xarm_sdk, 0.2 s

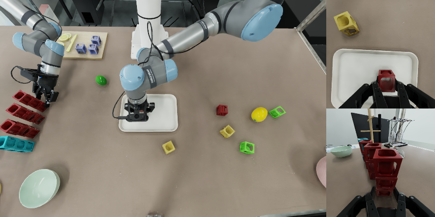R 449 -583 20, 71 -41 -58, -51 -86 0, 62. L 530 -56 43, -1 0 -100, 0 -100 0, 45. Camera 804 10 700, -41 7 -91, 5 100 5
right.set_servo_cartesian([449.0, -582.9, 20.3, 179.8, -54.9, -30.2])
right.set_gripper_position(598)
left.set_servo_cartesian([530.5, -55.7, 42.8, -179.8, 0.6, -0.3])
left.set_gripper_position(440)

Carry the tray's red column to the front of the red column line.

right.set_servo_cartesian([448.9, -582.2, 19.3, 179.7, -54.9, -30.1])
right.set_gripper_position(599)
left.set_servo_cartesian([528.6, -57.0, 41.9, -179.8, 0.5, -0.3])
left.set_gripper_position(50)
